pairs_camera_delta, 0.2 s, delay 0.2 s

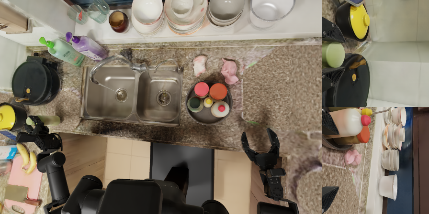R 423 96 765, -11 -93 35, 96 -20 -22, 93. L -764 79 1007, -76 -49 41, 51 -85 -7, 48. Camera 1019, -23 -6 -97

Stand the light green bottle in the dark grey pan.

R: position x=+0 y=+0 z=+0 rotation rx=-0.1 ry=+0.0 rz=+0.0 | L: position x=+95 y=-4 z=-62 rotation rx=+3.9 ry=+0.1 rz=+13.3 grip=-45
